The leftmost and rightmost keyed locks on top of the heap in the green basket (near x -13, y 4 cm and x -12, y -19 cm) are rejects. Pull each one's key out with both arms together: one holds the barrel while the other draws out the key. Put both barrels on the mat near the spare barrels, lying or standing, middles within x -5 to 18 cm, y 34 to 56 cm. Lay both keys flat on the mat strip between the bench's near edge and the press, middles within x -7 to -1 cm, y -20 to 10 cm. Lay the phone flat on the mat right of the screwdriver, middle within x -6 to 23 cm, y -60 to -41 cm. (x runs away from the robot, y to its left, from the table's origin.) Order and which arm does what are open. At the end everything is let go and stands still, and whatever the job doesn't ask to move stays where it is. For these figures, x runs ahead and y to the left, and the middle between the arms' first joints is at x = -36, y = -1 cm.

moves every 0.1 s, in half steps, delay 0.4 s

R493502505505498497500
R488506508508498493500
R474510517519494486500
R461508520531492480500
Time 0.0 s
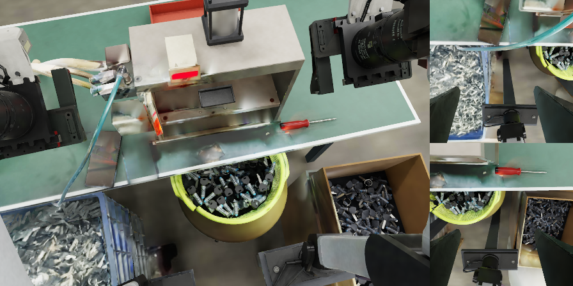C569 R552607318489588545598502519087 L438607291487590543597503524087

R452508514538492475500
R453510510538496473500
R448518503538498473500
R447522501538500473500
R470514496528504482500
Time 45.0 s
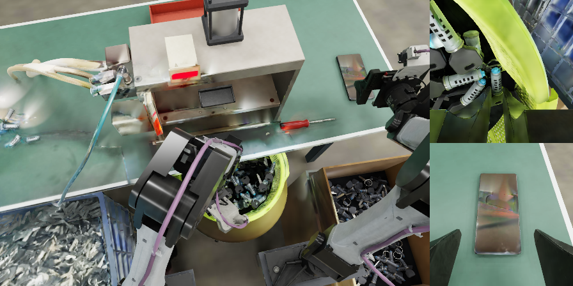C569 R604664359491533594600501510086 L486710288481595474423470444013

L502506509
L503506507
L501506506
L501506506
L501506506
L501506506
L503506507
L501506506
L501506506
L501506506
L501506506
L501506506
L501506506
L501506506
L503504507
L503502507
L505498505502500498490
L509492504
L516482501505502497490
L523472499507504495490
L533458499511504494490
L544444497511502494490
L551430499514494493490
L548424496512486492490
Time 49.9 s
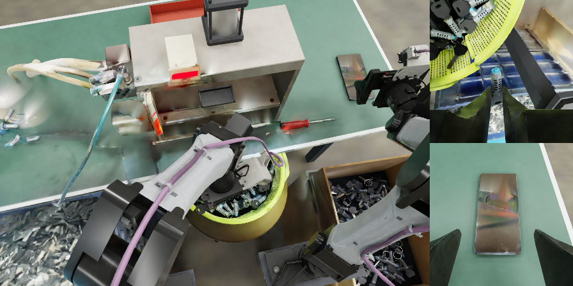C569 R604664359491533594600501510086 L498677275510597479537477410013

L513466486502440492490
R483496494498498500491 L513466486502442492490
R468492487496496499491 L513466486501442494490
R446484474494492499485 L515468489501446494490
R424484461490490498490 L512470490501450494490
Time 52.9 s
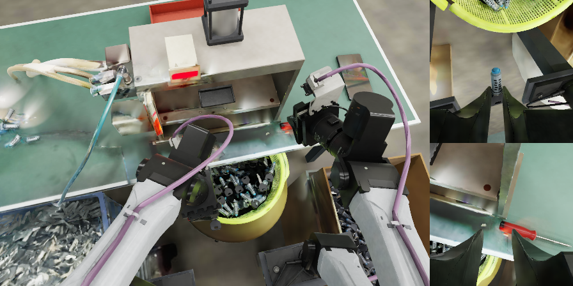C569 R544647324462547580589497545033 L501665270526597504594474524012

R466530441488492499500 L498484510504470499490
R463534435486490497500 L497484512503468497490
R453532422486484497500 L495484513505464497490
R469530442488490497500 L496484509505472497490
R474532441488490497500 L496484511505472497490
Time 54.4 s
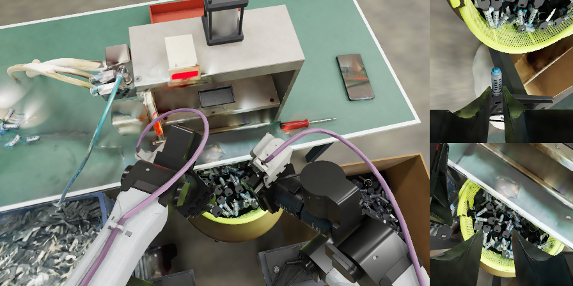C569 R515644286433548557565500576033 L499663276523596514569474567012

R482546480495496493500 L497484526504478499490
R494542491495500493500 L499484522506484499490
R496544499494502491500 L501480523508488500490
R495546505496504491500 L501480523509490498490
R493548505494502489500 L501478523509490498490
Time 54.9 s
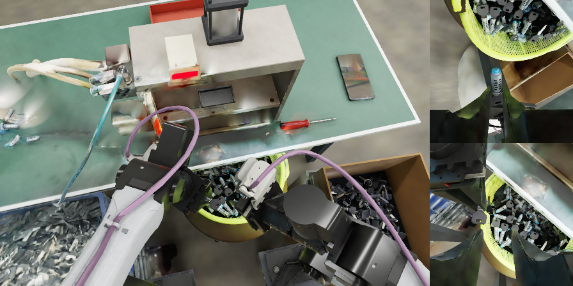C569 R509647278427548549556502583033 L497663279522596516558474577012

R495552503494502489500 L501478523509490498490
R495550503494500489500 L501478523509492498490
R498546500494500489500 L501478523508492500490
R500544498494500489500 L502478521510494500490
R500542498496500491500 L504476521511494498490
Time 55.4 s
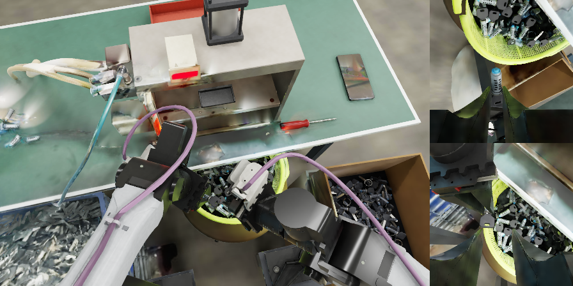C569 R506648278426547548556502583033 L497663281521596517553475581012

R503540497496500491500 L504476521511496498490
R507540495494500489500 L504476519511496498490
R507538495494500489500 L503478517508496500490
R507538495496500491500 L502482511506498499490
R507536495496500491500 L503488505
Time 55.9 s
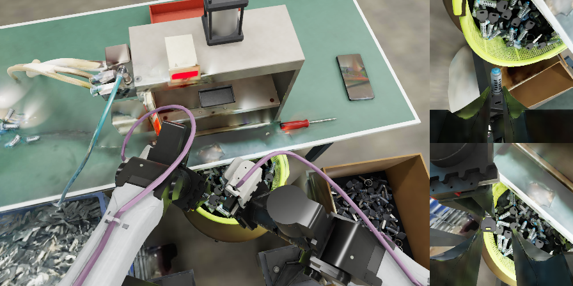C569 R504650279426547548556502583033 L496664281520596517551475582012

R505528497495500493500 L502494500
R502516498
R502510500
R502504500
hold
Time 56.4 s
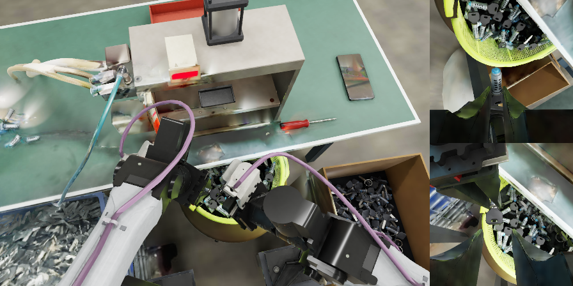C569 R505653279427550547556502583033 L497661284520596521549472582012

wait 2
R495502503497500503500
R491506504492500507500
R483516504485500511500
R476524505478500516500
R475526503479498512500
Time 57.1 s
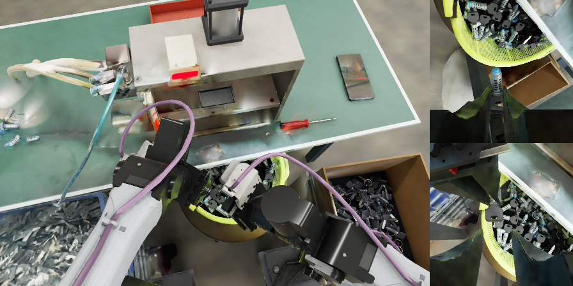C569 R505655278428551547556502583033 L497661284520596521549471582012

R478524497482496508500
R480518496489496504500
R486518497491496502500 L505498497
R492514498494498501500 L505498497
R495506497 L503498497
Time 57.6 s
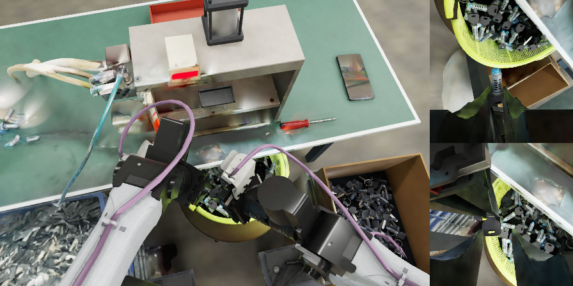C569 R501657282425548546557512581033 L496661284519596522549472582013

R496502499498498502486
R497500497498498502486
R498500498498498500492
R500500500498500500495
hold
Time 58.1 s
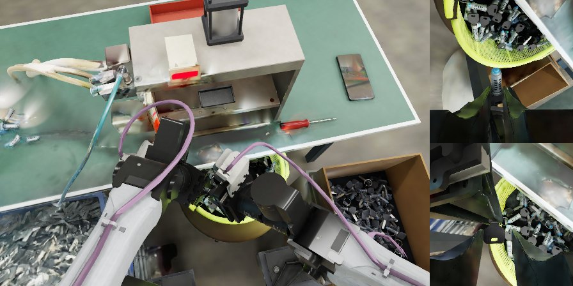C569 R499660282424549543556515581030 L496661284520596522549471582013

hold
R502500502500500500477
hold
hold
hold
hold
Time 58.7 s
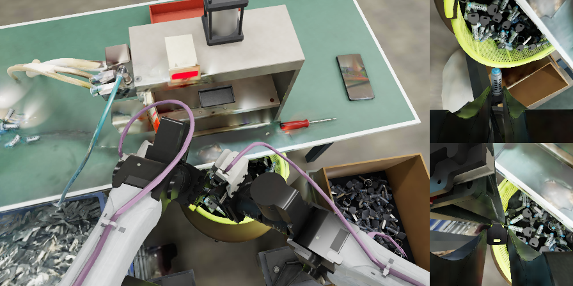C569 R498660281424549542555516582023 L496661284520596522549471582013

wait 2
R505500497
R509498494
R519496488
R528498482
R533500478 L495502503
R529500480 L489506506503498507490
R524502485 L487508505502498509490
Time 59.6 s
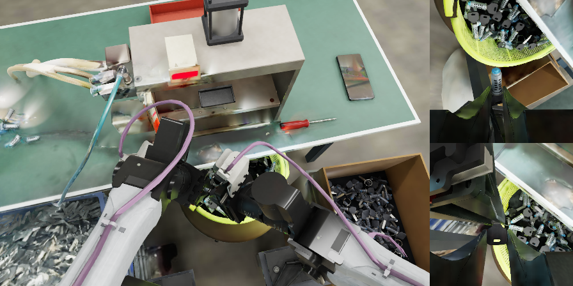C569 R499659281423549542555517582023 L497661284521596521549471582013

R519502488 L489506506501498506490
R515500489 L498504502
R513498488
R513498488
R511498486
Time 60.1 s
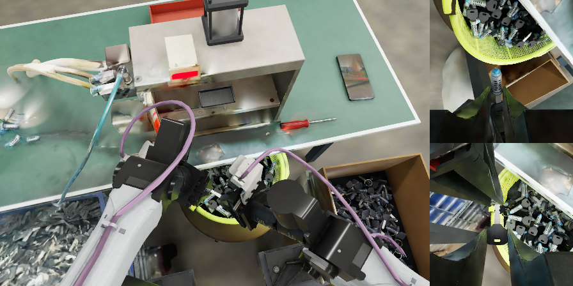C569 R505659278424549543556516581023 L497660284521596521549471582013

R507498487
R502496490
R500498492
R500500492
R500498492
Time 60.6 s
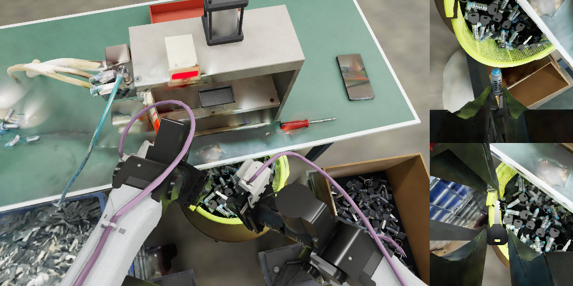C569 R508659277425549544557516580023 L497661284519596522549471582013

R498498491
R497500493
R499502496
hold
hold
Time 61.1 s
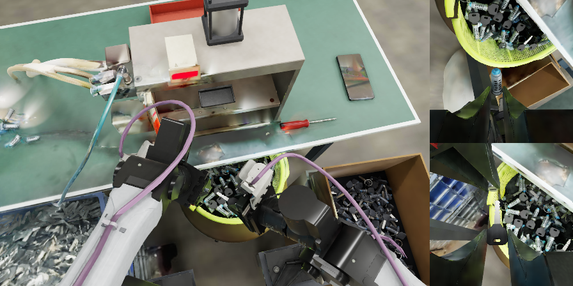C569 R509658276424549544557516581023 L497661284519596521550472582013

hold
hold
hold
R501506504498502498490 L488496489
R500510510 L476492477500498500490
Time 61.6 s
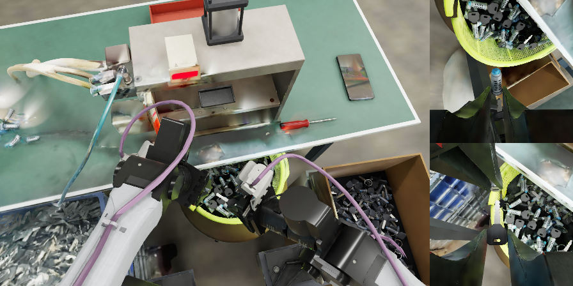C569 R508658276424548543556516581023 L497661284520596521550472582013

R498520520497502493490 L456484458500496500490
R495528532496502491490 L443480443500494500490
R495530534496500489490 L441480440500496500490
R494532540498498491490 L437484450498498500490
R490530547501496494490 L432486457498498502490
R491532553501496494490 L426486462498500502490
R493526533499496496490 L451488471
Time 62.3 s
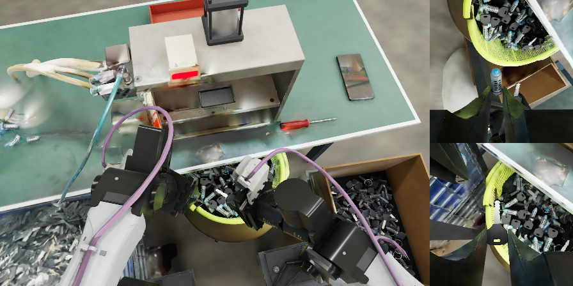C569 R508661279426552543558515580023 L489658279519596522545471585013

R492524535502494498490 L450484485502508502490
R488518547506494501490 L440478493503506503490
R485520560508496502490 L424472500503504503490
R491522541 L444476504503508503490
R489518541504494501490 L443478506503510503490
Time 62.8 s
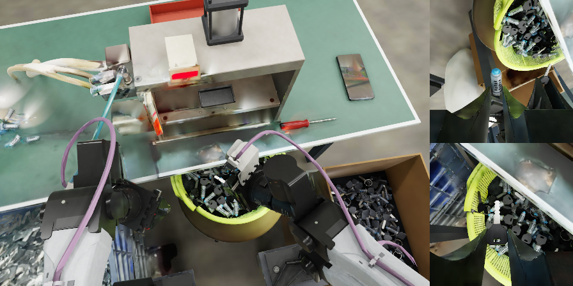C569 R507668289429555544559513580023 L475655272517596520539475589013

R483510552511494506490 L437476507502508502490
R483518560511494506490 L422474510501506504490
R486512544507496504490 L443478508501508504490
R485508540507496504490 L441480508501508504490
R479500549513496507490 L433480508501506504490
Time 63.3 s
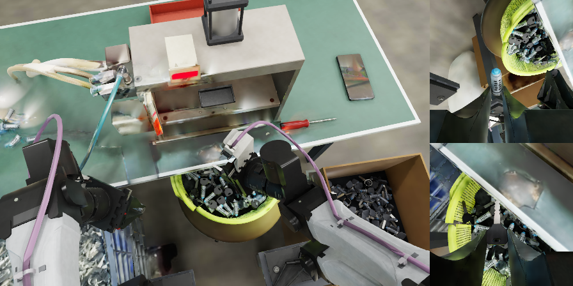C569 R505673298428553544558511581023 L461653272516597519536476590013

R478506555513496507490 L418478511501504504490
R483502543509496506490 L441482508501506504490
R484498537509498506490 L441484510499508506490
R487502532509500504490 L434486512499506506490
R487506532509500504490 L417488515497504505490
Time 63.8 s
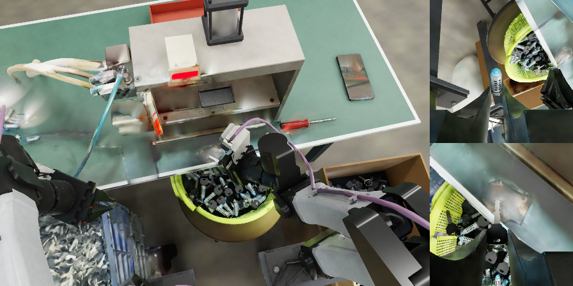C569 R503679305426550545556509582023 L446650274515597519536477591013

R490506527505500503490 L437490507497504505490
R493508521 L438494511494506507490
R496508520502502500490 L431496518494506509490
R496510520504504501490 L417502523494504509490
R498510518 L438502513494502507490
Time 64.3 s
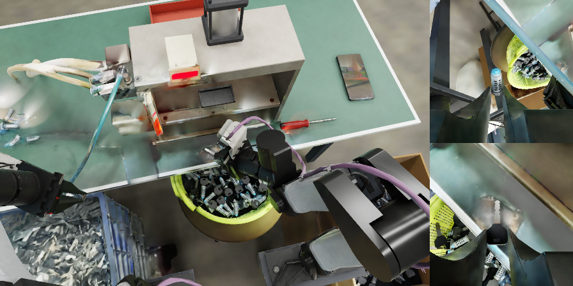C569 R500679310423544547554505584023 L431649278514597518537478590013

R501510515 L443508516492504509490
R501510515500504500490 L439512528492504510490
R501508515 L429518536492504510490
R501510513 L446516525492502509490
R501508513498504498514 L447518529492504510490
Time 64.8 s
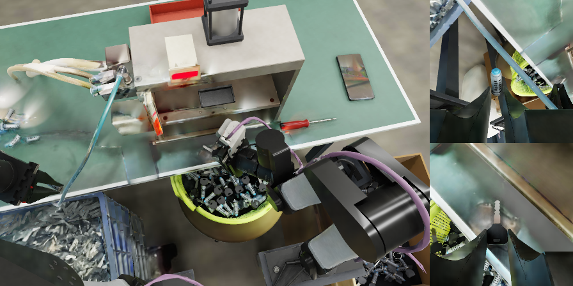C569 R499679312422540547553503585023 L418650282512598516539481590013

R501508513498504500510 L443522539493504513490
R501506513500504500508 L435532547491504514490
R501506513 L454526535492504510490
R504506511 L459528538491504512490
R504506511498506498500 L455530546491504514490
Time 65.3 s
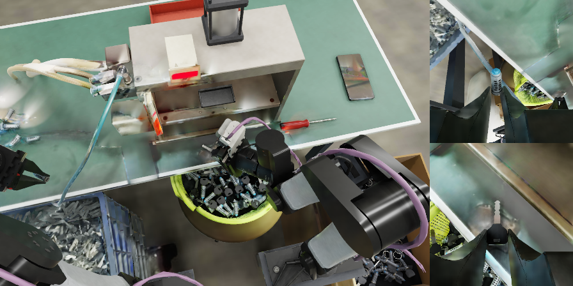C569 R499679312421539547552503585028 L407654289509599512541485590013

R504506511498506498500 L447540554488504516490
R504506511 L463536539489502512490
R504506509 L465540538489502512490
R505506505 L463542541491502514490
R504504501 L462544543491502514490
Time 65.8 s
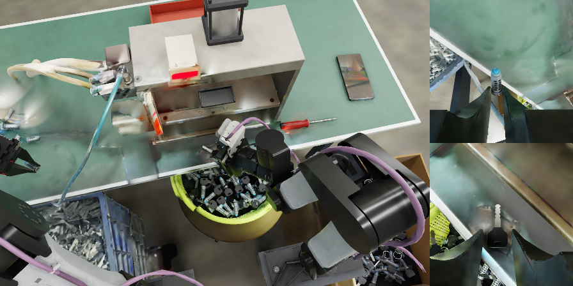C569 R499679312421539547552503585033 L396662297504600508544491590013

R504502501 L474548533492500510490
R504500501 L480546526492498510490
R503490503502504500500 L486536519494498509490
R503478505503504503500 L491528514496498507490
R506460501503510503500 L496518511497498505490
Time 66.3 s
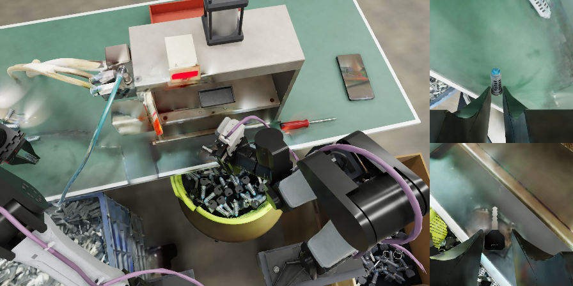C569 R498679313421539548553502585032 L389672304499600503547498588013

R507444497505516505500 L501514506
R506430493504526509500 L503514503
R507428487504532511500 L505512503
R509444477498538510500 L506512501496498501514
R515454479494544509500 L506512501496498501514
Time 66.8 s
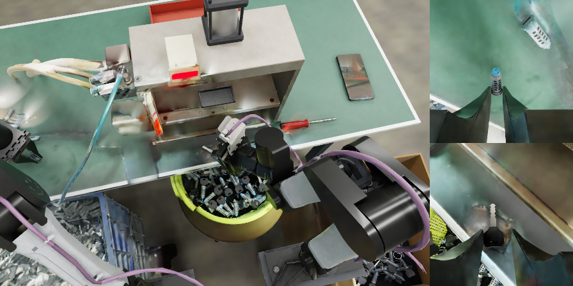C569 R500679314424541550556503583032 L386678307495600502547500588013

R521468480492550507500 L508512502494498501512
R526472483494552509500 L508512500494498501500
R530480482494554509500 L508510500
R534486483492556509500 L506506499
R536492483494556507500 L505502497
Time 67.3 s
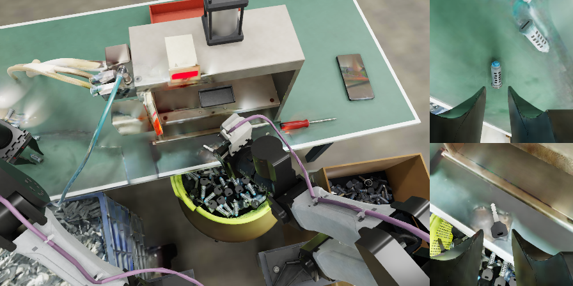C569 R503670310438544564574505568032 L386679307494600503547500588025

R535490487496558509500 L503498497
R535488491500558510500 L503482495
R530482494503558513500 L505468495
R525478499507556516500 L506444493
R524480501509556516500 L501422496
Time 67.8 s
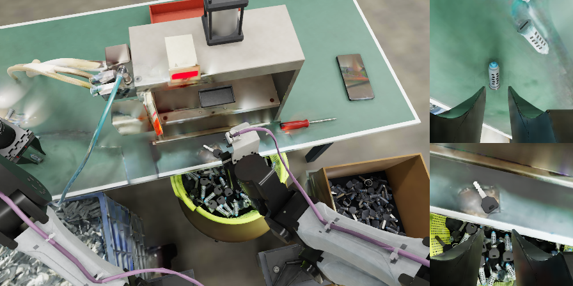C569 R510673305464554576592505540032 L386680307494600501546502589025

R527490500509556516500 L496408499509500508500
R529496498511556515500 L492396498510500510500
R528500502513556515500 L489402504514500511500
R528502504515556516500 L484414507516500514500
R525506507517556516500 L486432507514500511500
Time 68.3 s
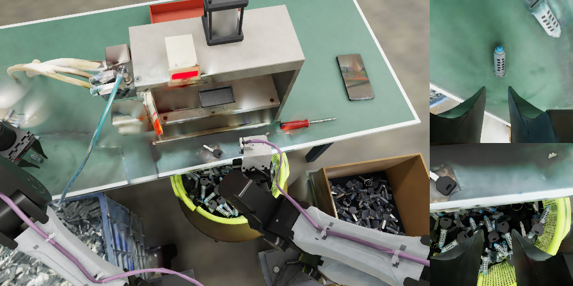C569 R521678300496560580600499506032 L390677304499600495546505589025

R522508511519554514500 L489442506510502508500
R519514516520550512500 L489446506510502508500
R518520520518546510500 L486448507512500511500
R518526520515536507500 L489452506510500508500
R516528520511528504500 L489452504509500508500
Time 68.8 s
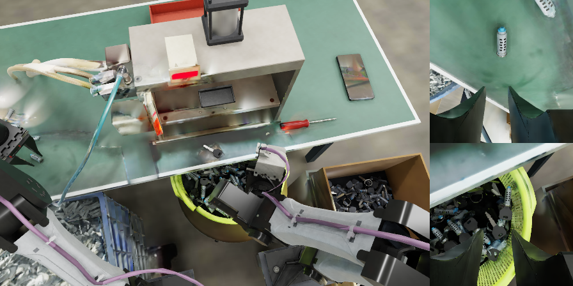C569 R534684297529559576595491471032 L390671303498600496546505589025

R506516518511516506500 L491456506509500508500
R493514523510510508500 L492468507509502506500
R489514522510504508500 L496484501
R492516519507502506500
R490512516505500505500 L500506498
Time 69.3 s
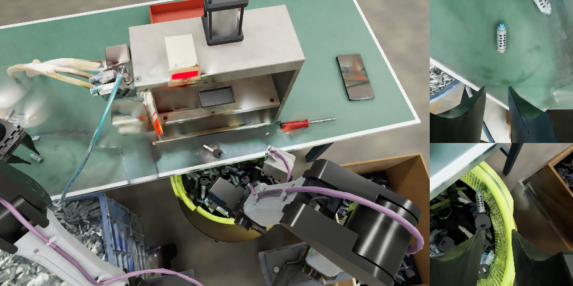C569 R542691297550554567585487448032 L390667304496600498546504589025

R493510515 L500506498
R491508514 L500506498
R491504512503498503500 L498506498
R487504514505498503500 L500506500
R484504517507498506500 L500506500
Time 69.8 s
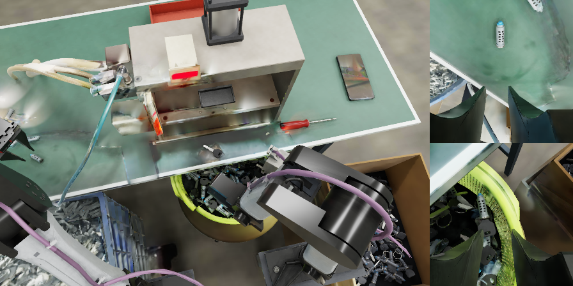C569 R542695300551554567582491444032 L389663304494600500546503589025

R484502515505498505500 L502506500
R484498515505498505500 L502506500
R485494513505498505500 L500506500
R485494513505498505500 L500506500
R485494513505498505500 L500506500
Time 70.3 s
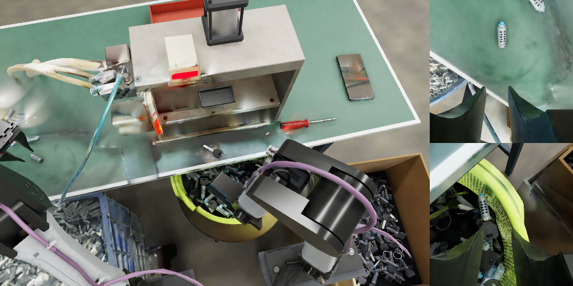C569 R542698301552554567582491444032 L389663304494600500546503589025

R485492513505498505500 L500506500
R488494510 L500506500
R491494506 L500506500
R492494507 L500506500
R495494505 L500506500
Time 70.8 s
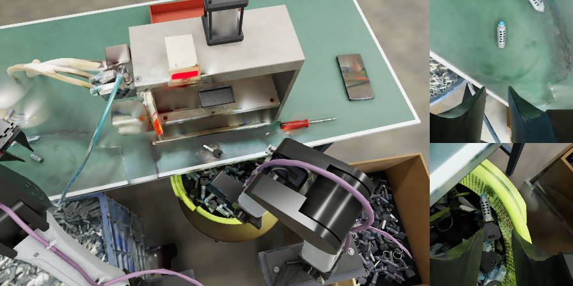C569 R541698302551554567582492444032 L389663304494600500547503588025

R495496503 L500504500
R496496501 L500504500
R498498502 L500504500
L500504500
L500504500
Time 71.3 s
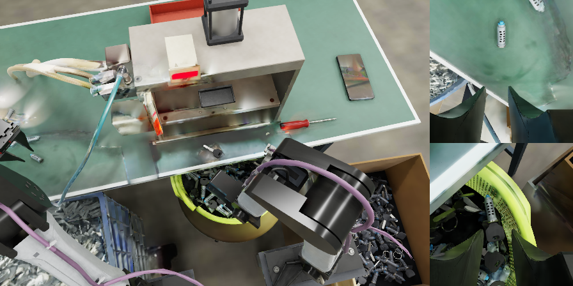C569 R541698302550553568583493444032 L389663304494600500547503588025

hold
hold
hold
hold
R500502500500502500500
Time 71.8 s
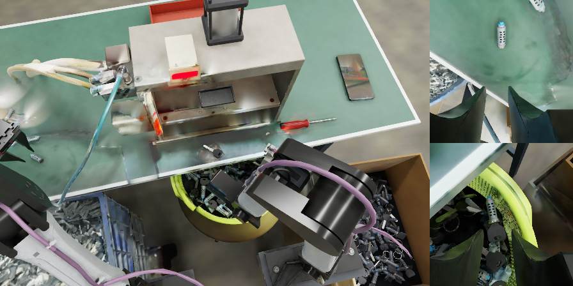C569 R540698303550553568583493444032 L389664304494600500547503588025

R500504500498504498500
R500506502
R502510498497506495500
R509514494495506493500
R510514492495504493500
R511514494495504495500
R514516493495504493500
R514518493493504492500
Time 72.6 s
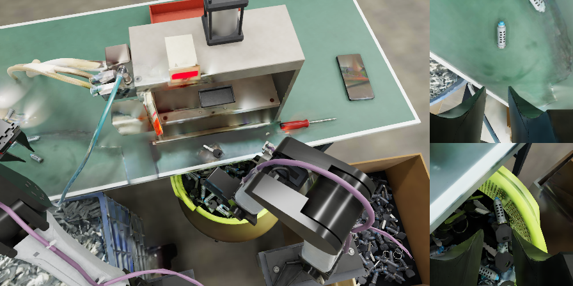C569 R538697304550553568582495443032 L389664304494600500547503588025

R516518493493504492500
R516518493493504492500
R516518493494504491500
R516518493492504490500
R516518493494504491500
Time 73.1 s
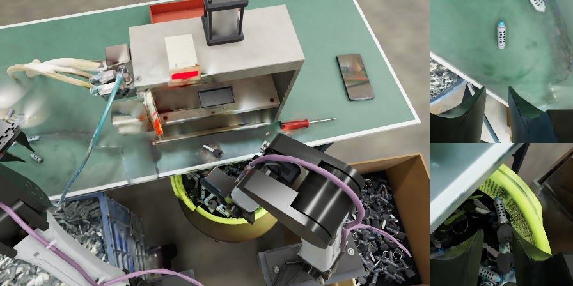C569 R538699305552553567581494442032 L389664304494600500547503588025

R518516494493504492500
R518516494493504492500
R518514492493504492500
R518514492493502492500
R516514491493502494500
